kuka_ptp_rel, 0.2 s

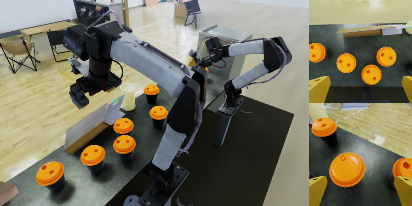R joints -17 53 30 -22 -38 -33, 275 -283 153, 71 44 -55, 53 -85 2, 94. L joints 12 76 96 -85 8 10, 269 346 309, 45 -3 -89, 0 -100 3, 94. Camera -196 606 663, 51 -61 -61, -77 -64 0

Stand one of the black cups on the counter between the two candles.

R: PTP_REL {A1 -0.14, A2 2.61, A3 -4.87, A4 8.63, A5 -3.75, A6 -0.63}
